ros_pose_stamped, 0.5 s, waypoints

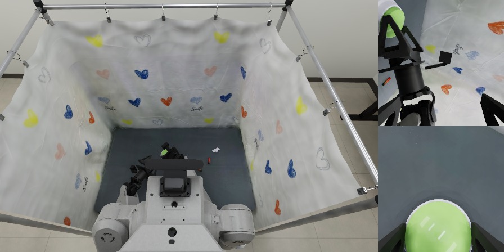R 502 92 45, 55 49 -68, 66 -75 0, 67. L 381 157 191, 83 -52 -22, 42 29 86, 89. Camera -87 -35 1385, 52 -2 -86, -1 -100 2
right_pose: {position: {x: 0.5015, y: 0.0923, z: 0.0450}, orientation: {x: -0.857, y: -0.322, z: -0.377, w: 0.142}}
right_gripper: {position: 0.0667}
left_pose: {position: {x: 0.3813, y: 0.1569, z: 0.1906}, orientation: {x: 0.572, y: 0.533, z: 0.160, w: 0.602}}
left_gripper: {position: 0.0890}

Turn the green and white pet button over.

right_pose: {position: {x: 0.4938, y: 0.0840, z: 0.1033}, orientation: {x: -0.719, y: -0.421, z: -0.491, w: 0.254}}
right_gripper: {position: 0.0254}
left_pose: {position: {x: 0.3813, y: 0.1567, z: 0.1906}, orientation: {x: 0.570, y: 0.535, z: 0.160, w: 0.602}}
left_gripper: {position: 0.0897}
